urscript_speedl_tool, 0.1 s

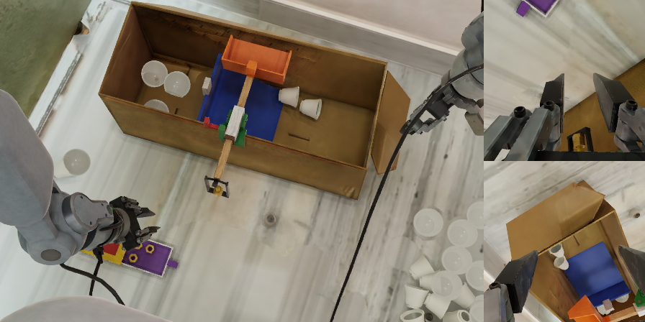R 291 881 357, -19 98 4, -66 -10 -75, 75. L -167 1061 214, 34 92 21, -39 -6 92, 26. Camera 1211, 0 95 30, 100 0 0

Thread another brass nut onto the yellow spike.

speedl(in_tool([0.000, 0.000, 0.000, 0.00, 0.00, 0.00]), a=5) # right
rq_move(65) # right
speedl(in_tool([0.168, -0.040, 0.164, 0.52, -0.17, 0.83]), a=5) # left
rq_move(188) # left
